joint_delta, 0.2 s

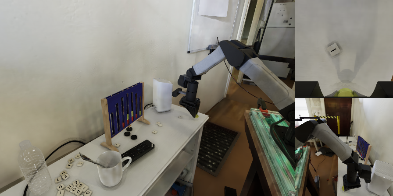R joints -38 148 107 -47 -1 -25, 337 -278 36, 4 -1 -100, -23 -97 0, 29. Camera 318 567 504, 32 -85 -41, -94 -35 0

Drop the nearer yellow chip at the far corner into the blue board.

R527333375571457530493
